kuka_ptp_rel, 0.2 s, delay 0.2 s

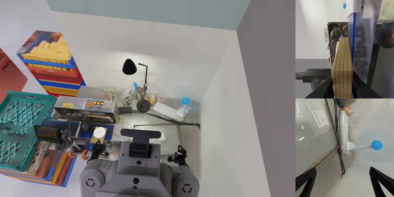R joints 51 -2 -12 127 68 18 11, 300 -270 202, 92 18 -34, 38 -20 91, 89. L joints -43 4 22 -109 -80 -22 -23, 332 384 182, 100 -8 1, 1 -1 -100, 25. Camera -139 -41 1556, 57 3 -82, 6 -100 1

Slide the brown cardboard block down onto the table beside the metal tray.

L: PTP_REL {A1 -1.56, A2 0.54, A3 -0.48, A4 -3.70, A5 0.24, A6 -1.49, A7 2.24}
L: GRIP(0.0)
